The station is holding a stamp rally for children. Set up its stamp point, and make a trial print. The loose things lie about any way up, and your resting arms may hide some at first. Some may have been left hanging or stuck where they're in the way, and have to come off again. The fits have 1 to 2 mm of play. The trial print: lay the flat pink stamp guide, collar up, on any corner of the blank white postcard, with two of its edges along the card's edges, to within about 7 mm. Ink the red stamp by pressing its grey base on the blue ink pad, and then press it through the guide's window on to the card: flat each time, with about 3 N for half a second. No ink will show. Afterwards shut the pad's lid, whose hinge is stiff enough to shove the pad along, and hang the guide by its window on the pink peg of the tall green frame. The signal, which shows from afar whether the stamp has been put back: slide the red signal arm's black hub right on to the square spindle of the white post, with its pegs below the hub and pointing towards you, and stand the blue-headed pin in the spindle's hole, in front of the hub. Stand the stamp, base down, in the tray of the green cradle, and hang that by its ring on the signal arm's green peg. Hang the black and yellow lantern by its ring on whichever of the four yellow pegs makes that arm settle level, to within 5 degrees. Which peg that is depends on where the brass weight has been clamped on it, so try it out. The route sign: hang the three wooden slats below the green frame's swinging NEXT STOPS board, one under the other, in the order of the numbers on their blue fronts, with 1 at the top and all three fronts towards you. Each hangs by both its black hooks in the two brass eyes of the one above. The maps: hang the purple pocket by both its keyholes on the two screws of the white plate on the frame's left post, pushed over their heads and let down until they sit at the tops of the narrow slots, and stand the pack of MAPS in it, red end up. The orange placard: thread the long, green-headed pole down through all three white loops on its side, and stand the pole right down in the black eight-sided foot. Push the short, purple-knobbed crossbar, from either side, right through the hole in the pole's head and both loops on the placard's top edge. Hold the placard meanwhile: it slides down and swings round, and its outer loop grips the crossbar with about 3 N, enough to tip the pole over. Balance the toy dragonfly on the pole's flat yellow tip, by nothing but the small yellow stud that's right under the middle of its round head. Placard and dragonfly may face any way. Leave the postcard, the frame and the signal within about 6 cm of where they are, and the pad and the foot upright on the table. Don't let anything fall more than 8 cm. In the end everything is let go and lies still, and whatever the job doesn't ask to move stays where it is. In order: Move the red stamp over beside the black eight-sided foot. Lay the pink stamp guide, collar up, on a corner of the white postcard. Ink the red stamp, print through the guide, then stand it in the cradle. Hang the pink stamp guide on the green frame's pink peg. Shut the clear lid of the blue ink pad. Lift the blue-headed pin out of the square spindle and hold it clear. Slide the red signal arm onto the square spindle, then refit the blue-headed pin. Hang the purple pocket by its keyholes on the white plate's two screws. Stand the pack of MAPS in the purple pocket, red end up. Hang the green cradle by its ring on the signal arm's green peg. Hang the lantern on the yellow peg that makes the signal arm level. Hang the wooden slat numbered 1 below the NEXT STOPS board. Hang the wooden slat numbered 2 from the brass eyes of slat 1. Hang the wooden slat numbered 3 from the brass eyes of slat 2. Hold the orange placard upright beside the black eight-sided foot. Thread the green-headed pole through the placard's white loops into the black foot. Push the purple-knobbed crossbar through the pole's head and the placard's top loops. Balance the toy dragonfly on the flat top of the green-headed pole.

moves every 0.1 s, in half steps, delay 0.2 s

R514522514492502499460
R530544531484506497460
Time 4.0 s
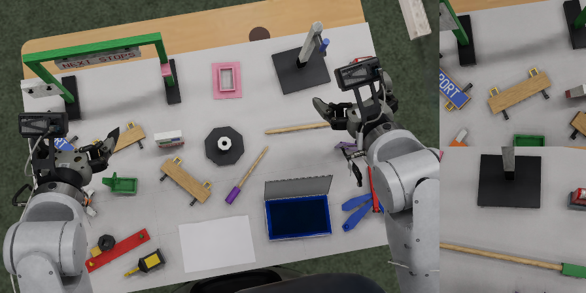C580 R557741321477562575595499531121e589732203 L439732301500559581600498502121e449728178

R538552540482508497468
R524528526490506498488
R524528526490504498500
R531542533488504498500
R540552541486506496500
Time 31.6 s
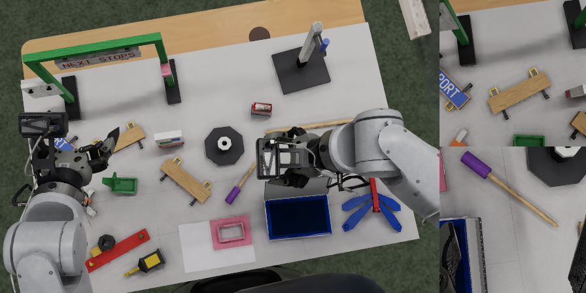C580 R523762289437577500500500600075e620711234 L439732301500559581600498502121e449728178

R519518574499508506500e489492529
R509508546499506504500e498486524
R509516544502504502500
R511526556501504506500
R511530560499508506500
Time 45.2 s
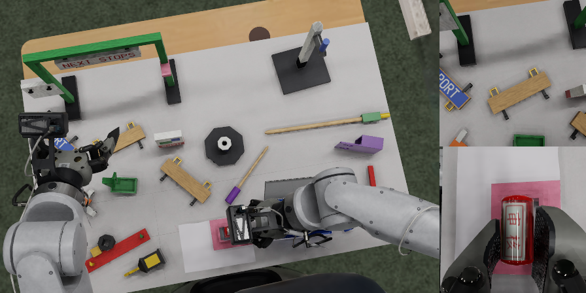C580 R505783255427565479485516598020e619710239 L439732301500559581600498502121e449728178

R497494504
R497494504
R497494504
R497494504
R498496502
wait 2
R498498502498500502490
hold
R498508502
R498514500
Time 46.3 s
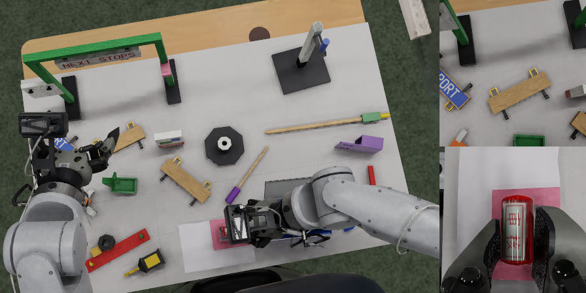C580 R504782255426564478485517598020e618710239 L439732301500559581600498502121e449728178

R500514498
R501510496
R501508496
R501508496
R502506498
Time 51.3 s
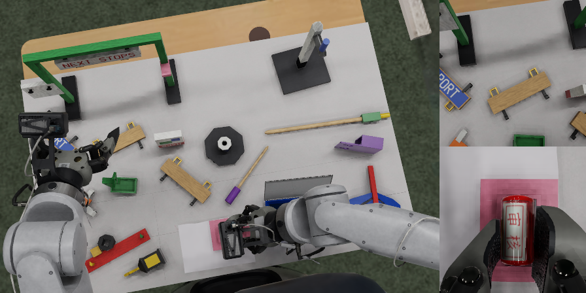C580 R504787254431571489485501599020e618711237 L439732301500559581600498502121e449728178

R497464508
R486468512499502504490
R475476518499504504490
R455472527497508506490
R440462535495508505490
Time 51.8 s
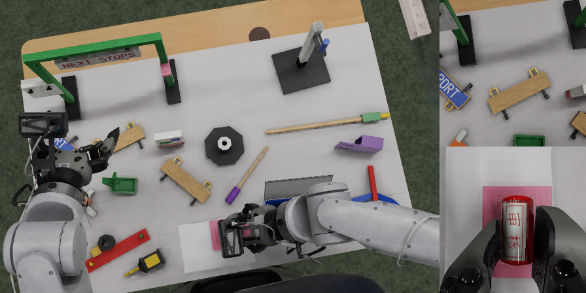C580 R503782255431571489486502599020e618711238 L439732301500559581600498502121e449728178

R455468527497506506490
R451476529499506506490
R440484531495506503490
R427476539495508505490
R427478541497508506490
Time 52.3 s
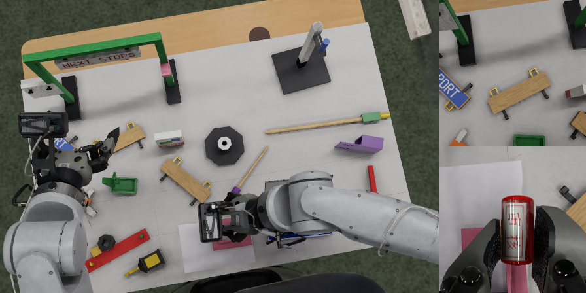C580 R494778260429570490491505599020e612713241 L439732301500559581600498502121e449728178

R427486539497508506490
R427488539495508505490e432522509
R427494539495506505490e428520509
R425498537495508507490
R427502537495508505490
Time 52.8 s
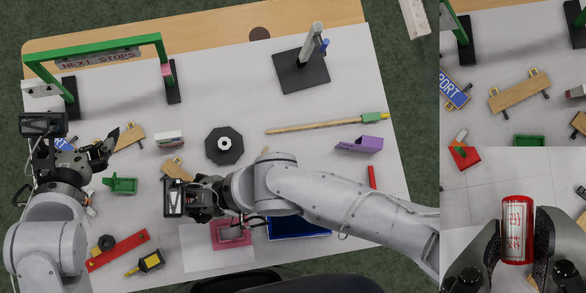C580 R478777269427568492498509600020e596718246 L439732301500559581600498502121e449728178

R429508537495508505490
R434512534495508505490
R445514528495508505490
R456508521495506505490
R461498514
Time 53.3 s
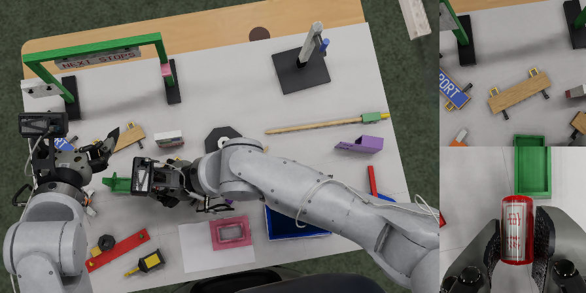C580 R460782278424565494505515599020e578720248 L439732301500559581600498502121e449728178

R462490510
R469486505
R475490504
R477492504
R477490504
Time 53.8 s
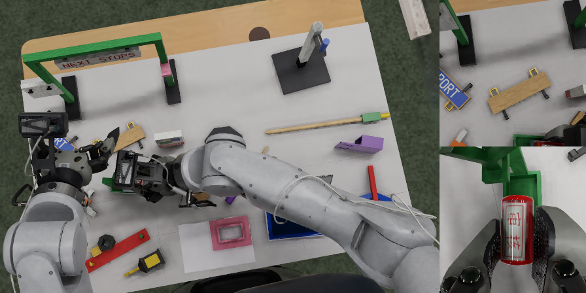C580 R453783280424564494507517598020e569720248 L439732301500559581600498502121e449728178

R481490503
R483490503
R481490503
R479490505
R485490504
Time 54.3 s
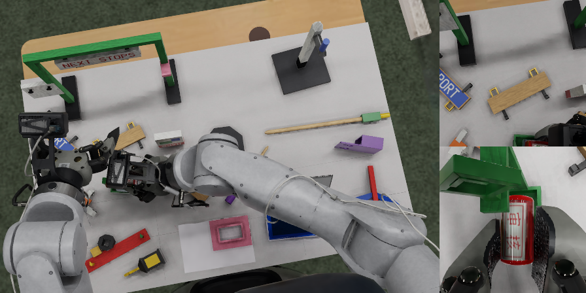C580 R449784281424564494507517598020e565719249 L439732301500559581600498502121e449728178

R491490503
R495490503
R495490503
R495492503
R495494503
R498494502
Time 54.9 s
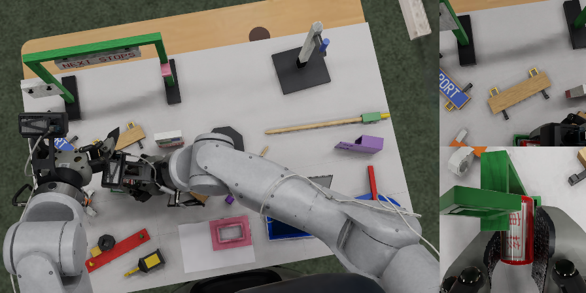C580 R448783281424564494507517598020e563718249 L439732301500559581600498502121e449728178

hold
hold
hold
hold
R502502502500498498490
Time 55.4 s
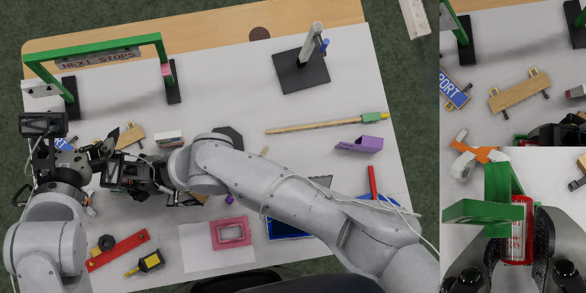C580 R447782281423563494506517598020e563718249 L439732301500559581600498502121e449728178

R500502502500496498490
R498504502
R496506497
R498510498
R498508498
R500506498
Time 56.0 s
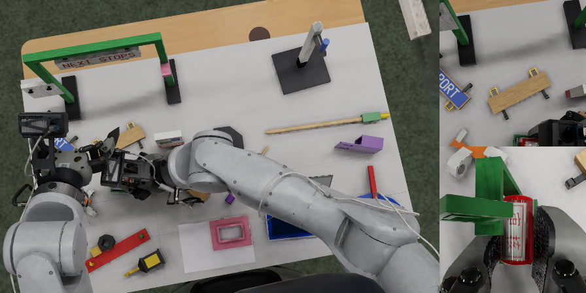C580 R447783282423564494506517598020e562718249 L439732301500559581600498502121e449728178

R500506498
R502504502
R506502503
R502502500509498495490
R498504498518498491490
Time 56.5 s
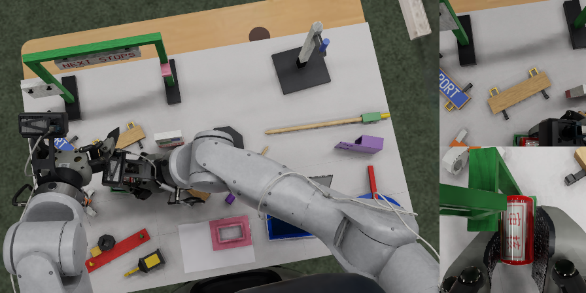C580 R448784282424564493506517598020e562718249 L439732301500559581600498502121e449728178

R497506491520496487490
R498506489520496487490
R496506489513498494490
R495508491
R499508494
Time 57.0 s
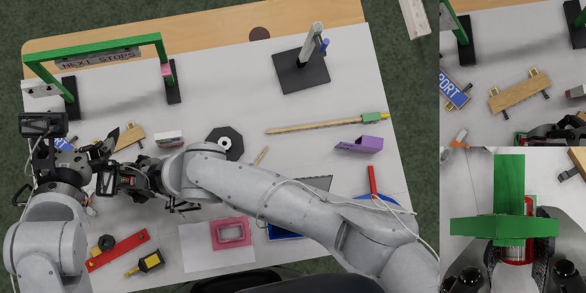C580 R448785282429570502506502600020e562718249 L439732301500559581600498502121e449728178

R498504498
hold
hold
hold
hold
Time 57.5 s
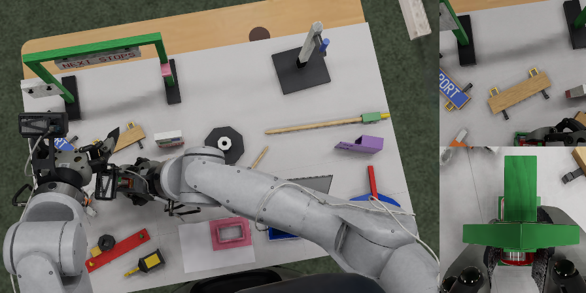C580 R447786281429571503506501600020e562718249 L439732301500559581600498502121e449728178

R500504500
R502506502
R502506502500500498518
R502504502500500498518
R502502500500500498515
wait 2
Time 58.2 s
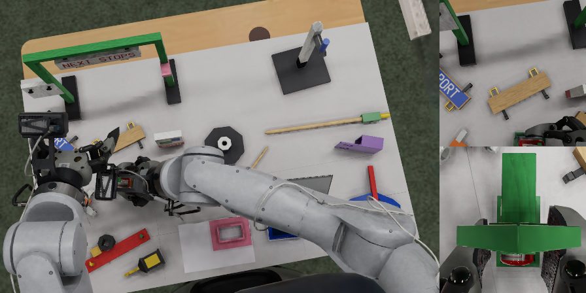C580 R447787281429571503505501600036e562718249 L439732301500559581600498502121e449728178

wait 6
R506494501
R512488500
R522480501
R530476501
R538468500500502502529
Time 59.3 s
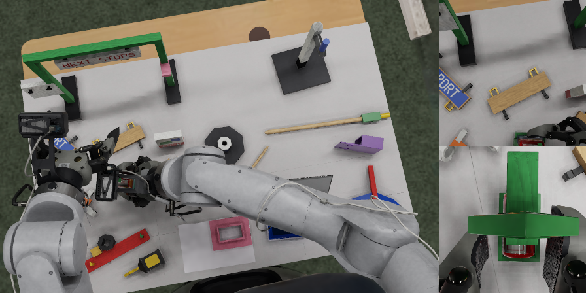C580 R448786281430571503505500600037e563718249 L439732301500559581600498502121e449728178

R545462499500502502529
R530478501498500500517
R512494502
R504502503
R502502502
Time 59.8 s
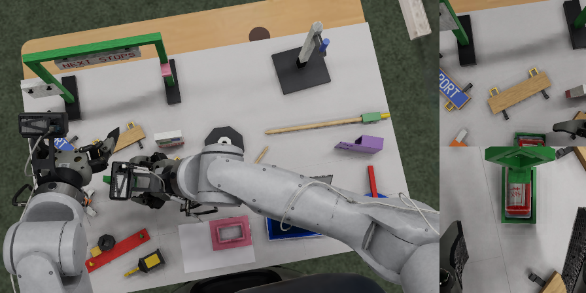C580 R455778280429571503505501600065e574719250 L439732301500559581600498502121e449728178

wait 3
R531494507
R559490509
R575490514
R577492512 L511508494495508505460
R577490514 L523516485491516509460
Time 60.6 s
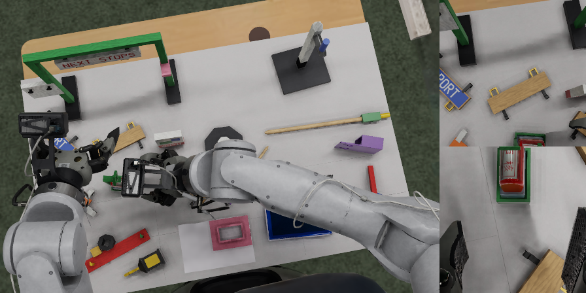C580 R463776282429571503505501600065e580718250 L439732301500559581600498502121e448728178

R577492514 L525518484488520510468
R547496508 L514510490493512507488
R547496508 L516510488495514507500
R560490507 L527518482490518511500
R577490514e558490481 L532522479488520512500
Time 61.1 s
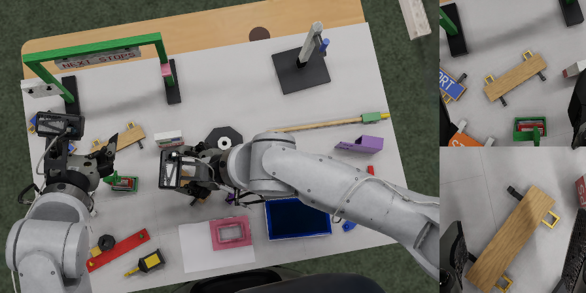C580 R478774284430571503505501600065e594716249 L444735298506564577599503490077e445728177

R549496510e535496483 L520512489493514507500
R547496508 L520512487493512507500e472494498
R560490507 L529520480490518511500e466492497
R575490514 L536526475488522512500
R547496508 L520514487493512507500
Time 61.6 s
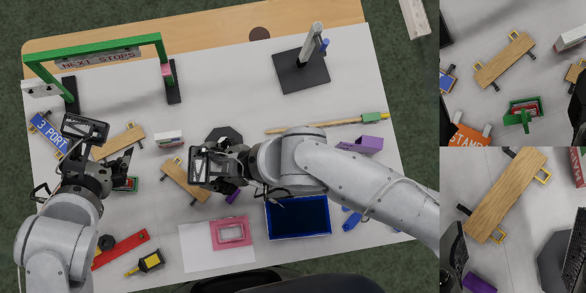C580 R492771286429571502505501600065e605714246 L451740294511571570597509475077e441727177

R547496508 L523514485495512507500
R558490507 L534522479490518511500
R576490516 L541528472488522510500e467492505
R547494509 L523516485495512507500e467490503
R547494508 L521520483493512509500
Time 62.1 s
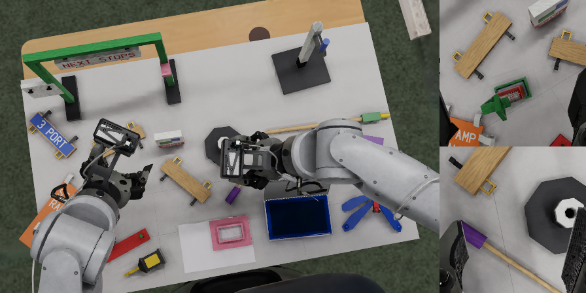C580 R504769289429571503505501600065e615709244 L458745289514577562592513462077e438726177

R558490505 L536526477490518511500
R577490514e543474474 L543530472488522510500
R549496510e525488482 L525518484493512507500e474492512
R545496507 L525518484493512507500e469490515
R560492507 L534526477490518511500
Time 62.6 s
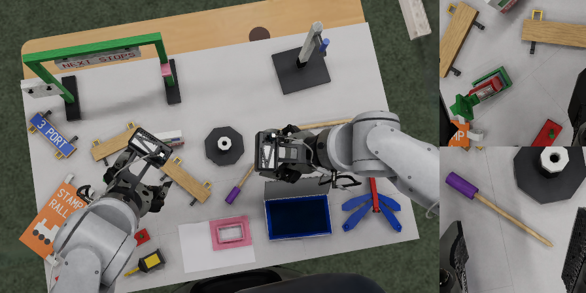C580 R520766292430571503505501600065e624703240 L468751283518583553583516447077e433725179

R577490514 L543532470488522512500
R549494510 L525520484493512507500
R549496508 L527518484493512505500e481494519
R560492507 L538524478491518509500e480494527
R577490514 L541532470488522512500
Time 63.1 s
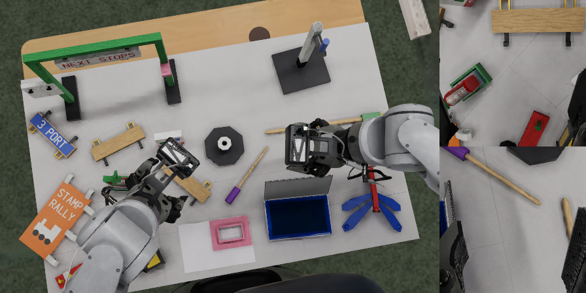C580 R533764294429571503505501600065e631697236 L476756278518588544575517436077e430724182

R549496510 L525520484493512507500
R549496510 L527518484495512507500
R560492507 L540522478493518509500e492496535
R579492514 L551528472489522508500e491494545
R549496510 L523518485493514507500
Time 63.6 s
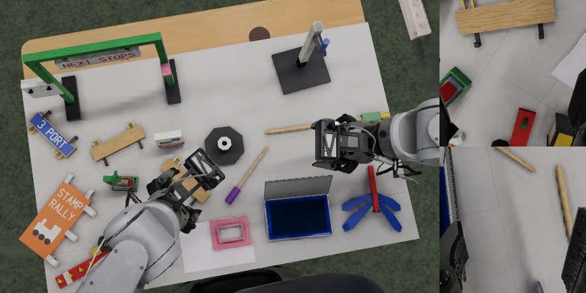C580 R544762295429570502504501600065e635691234 L482762273516592536565518426077e429724187

R519502505 L525522482491514509500
L541530472488522514500
Re503488507 L532526477490520513500e471470578
Re503486507 L527526482490522515500
L536532475488524514500
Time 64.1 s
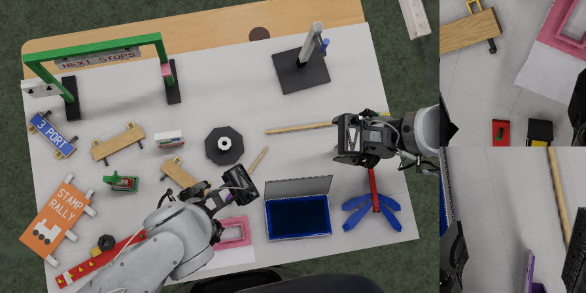C580 R554761297429571503505501600065e638687232 L495769266515596523549513414077e426720201

L529522484492520511500
L531516485493518509500e512474565
L531516485490518511500e516472567
L528516486493518509500
L522510491495514505500
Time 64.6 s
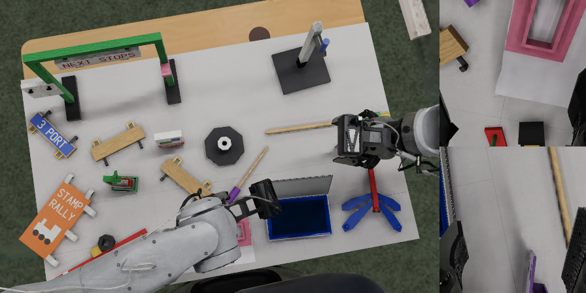C580 R554761297430571503505501600065e638686233 L502775260508599511533508406077e426714218

L518510491493512505500e516480539
L517508493495512505500e515474547
Re501488506 L514504498497510506500
Re503486507 L515504496495508505500
L515506494495508503500e517478535
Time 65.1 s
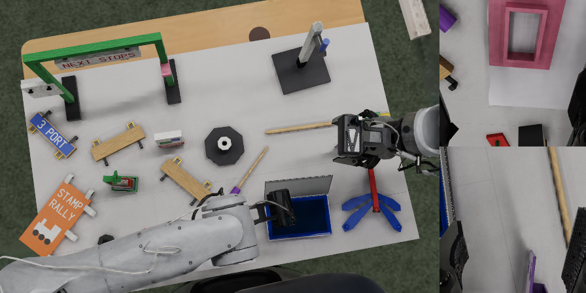C580 R554761297430571503505501600065e638685233 L507778257503600505522504403077e430710228

L515506492497510504500e514470541
L509504497499510506500
L508502499498506502500
L506500499e505484519
L504498501e503484517
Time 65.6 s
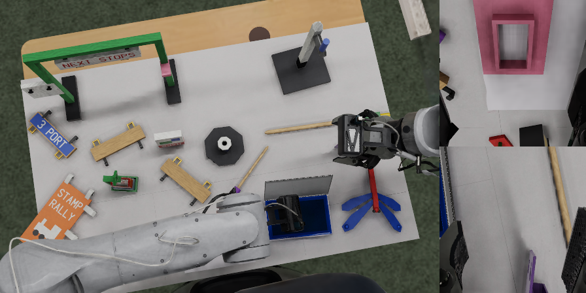C580 R554761297430571503505501600065e638684234 L509780256499600501515501401077e433705235

L502498502
L504498501
L504500499
hold
hold
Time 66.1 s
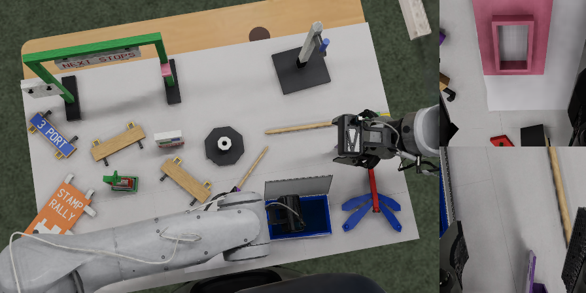C580 R554761297430571503505501600065e638684234 L510780256499600501514501401077e433704236

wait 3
L486520498500498500481
L476534496500498500481
L467538493499498504488e483486505
L474536498e492480515
L481530505
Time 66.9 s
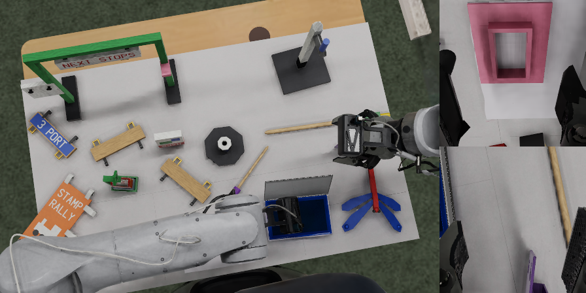C580 R554761297430571503505501600065e638684234 L509784255501600501514501401060e433704236

L489524502
L496520499
L500516498e506488513
L500514498e505484517
L497510504
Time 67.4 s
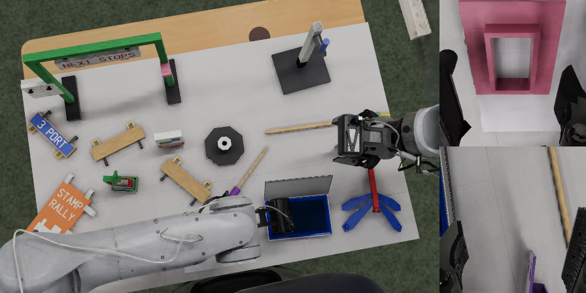C580 R554761297430571503505501600065e638684234 L506790255499600501515501401059e433702237

L498512502
L500514500
L498510500
L498504498e503490509
Le500490510
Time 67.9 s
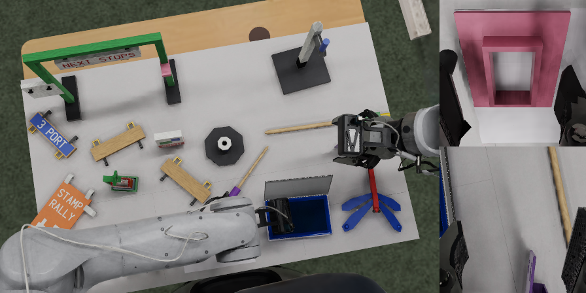C580 R554761297430571503505501600065e638684234 L506793255499600501515501401059e434701239

hold
hold
hold
hold
L500500500500500500460
L500500500500500500460
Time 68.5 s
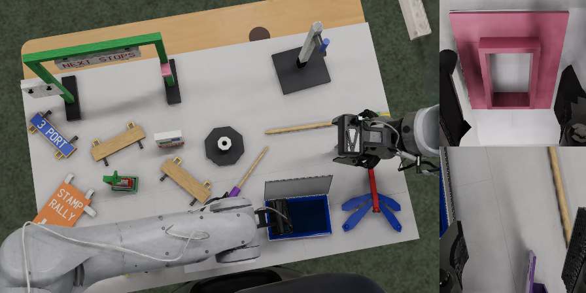C580 R554761297430571503505501600065e638684234 L506794255499600501515501401059e434700240

L500500500500500500469
L500500500500500500482
L500500500500500500482
L500500500500500500482
hold
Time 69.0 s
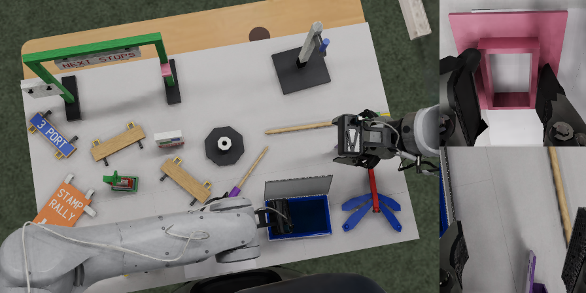C580 R554761297430571503505501600065e638684234 L506794255499600501515501401033e434700240

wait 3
L500492500
L500482500
L500464502
L497452504
L487450520511490494490e464466509
L481450533523480485490e443464499
L474454538527478484490
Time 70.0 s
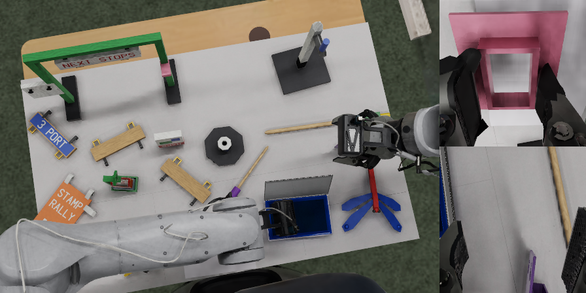C580 R554761297430571503505501600065e638684234 L507787254499600500514501401033e433698241

L474456536525478484490
L474458538523478483490
L473460544525476484490
L472466546525476484490
L472468546525478482490
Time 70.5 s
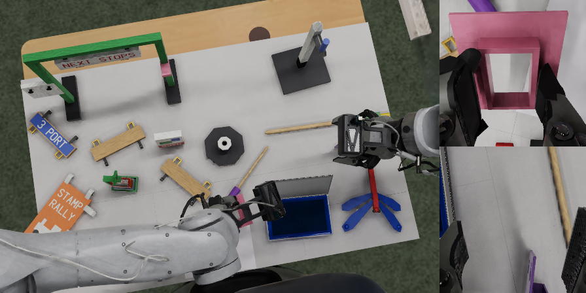C580 R554761297430571503505501600065e638684234 L504774264513596526536520409033e419691238

L468472546525478484490
L468474548523476483490
L468478550523476483490
L466480551525476484490
L466484549525478484490
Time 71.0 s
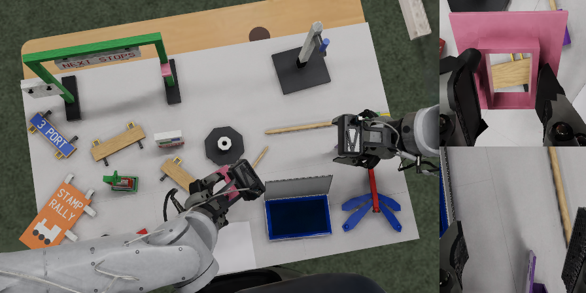C580 R554761297430571503505501600065e638684234 L499765277521584551557532424033e410691230

L466486549523478483490
L464490551523476483490e489530456
L463490553525476484490e495536455
L462496551523474483490
L462496551523474485490
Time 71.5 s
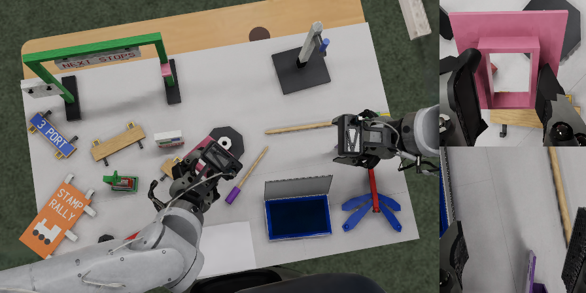C580 R554761297430571503505501600065e638684234 L493759291522565573576536445033e407695222

L466498551523476485490
L474496551523478483490e523552455
L476498547523478481490e530560448
L475502545523476481490
L475504543523476483490
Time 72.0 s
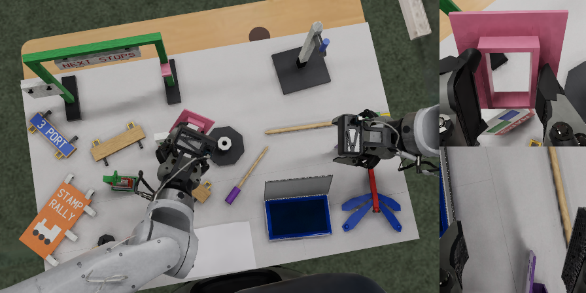C580 R554761297430571503505501600065e638684234 L485756305513543589590532471033e410705213

L477502543523478483490
L477504541523478481490e566558456
L478504537521478483490e574558453
L481510519510484487490
L485508516510486489490
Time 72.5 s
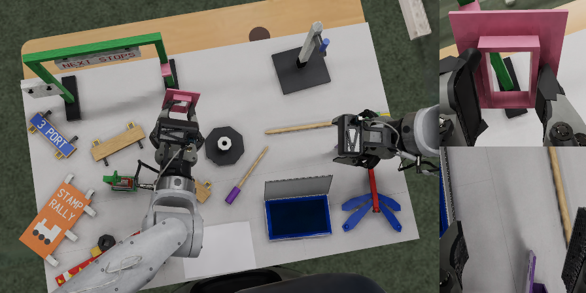C580 R554761297430571503505501600065e638684234 L480754317500520598598521495033e422717206

L487502520516486490490
L489506519514488490490e558526481
L490508513507492493490e548520479
L489506508505490493490
L490502511507490493490
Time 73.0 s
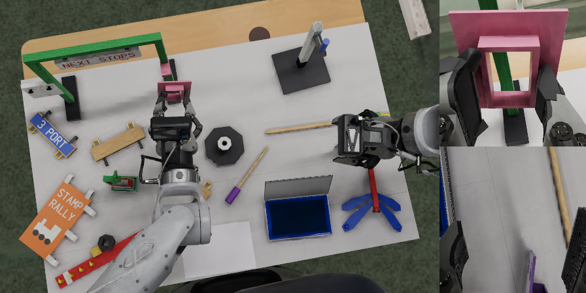C580 R554761297430571503505501600065e638684234 L478754322492509599599512507033e434724201

L494504511509490493490
L492504511509490493490
L494506509507492491490e548510493
L495504505505496495490e533506493
L494506499
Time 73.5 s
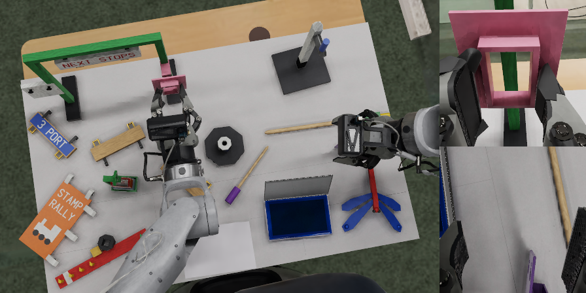C580 R554761297430571503505501600065e638684234 L476754325483501599598504517032e444727200

L496504499
hold
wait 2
L498502498498500500490
L496502510
L495500521
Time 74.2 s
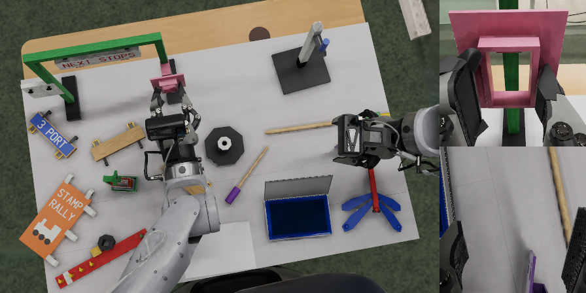C580 R554761297430571503505501600065e638684234 L475755325482501598598502518032e447727200

L494500527
L496498528e520500515
L496498526e520500513
L493500521
L495500517
